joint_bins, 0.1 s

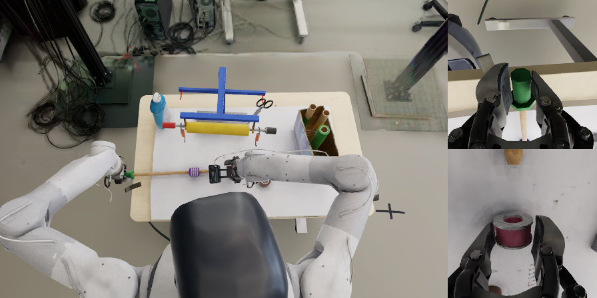R joints 10 -61 -41 -103 -25 -7 35, 422 -47 26, 26 32 -91, 95 5 29, 45. L joints 5 -28 27 -91 -131 45 32, 412 384 19, 9 1 -100, 100 3 9, 22. Camera 8 -3 1213, 40 -1 -92, -2 -100 1

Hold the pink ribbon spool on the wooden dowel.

128 128 128 128 128 128 128 0 128 124 127 125 121 124 135 0
